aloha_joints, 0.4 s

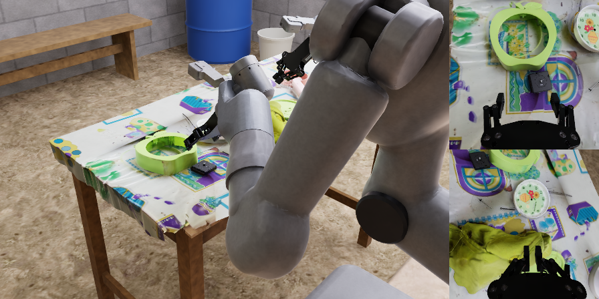R joints 12 40 -10 -104 -14 28 67, 469 -207 181, 46 51 -73, 88 -35 31, 9. L joints -13 26 38 -115 -79 52 70, 437 115 125, 63 -5 -78, -12 -99 -4, 69. Camera -249 744 658, 60 -61 -52, -72 -70 0
[-0.220, 0.446, 0.663, -2.011, -1.370, 0.908, 1.219, 1.00, 0.217, 0.694, -0.174, -1.821, -0.237, 0.492, 1.165, 0.13]

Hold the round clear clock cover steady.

[-0.138, 0.411, 0.868, -1.905, -0.987, 0.548, 1.101, 1.00, 0.458, 0.715, -0.448, -1.702, -0.270, 0.315, 1.245, 0.13]
